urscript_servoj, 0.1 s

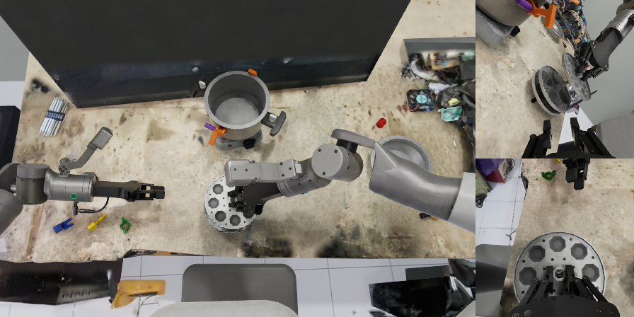R joints 109 49 -120 -116 70 19 32, 315 11 127, -7 71 -70, 99 11 1, 17. L joints -84 77 112 -94 -97 33 -63, 336 177 108, 0 -97 -26, -50 -22 84, 26. Camera 146 0 849, 34 0 -94, 0 -100 0
servoj([1.9013, 0.8488, -2.0999, -2.0178, 1.2250, 0.3231, 0.5598]) # right
rq_move(195) # right
servoj([-1.4621, 1.3461, 1.9513, -1.6474, -1.6885, 0.5758, -1.0928]) # left
rq_move(162) # left

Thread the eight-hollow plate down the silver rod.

servoj([1.8855, 0.8166, -2.0992, -1.9884, 1.2125, 0.3020, 0.5744]) # right
rq_move(255) # right
rq_move(164) # left
